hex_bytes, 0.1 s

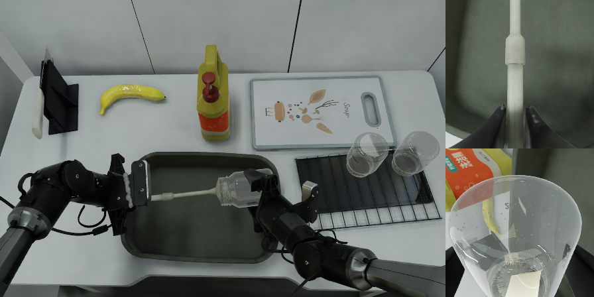R 24 734 279, -46 51 73, 5 83 -55, 76. L -206 729 263, 33 92 19, 11 16 -98, 15. Camera 869, -4 89 46, 100 5 0

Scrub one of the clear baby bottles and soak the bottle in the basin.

80080080080080080071E808803803800800800FFF
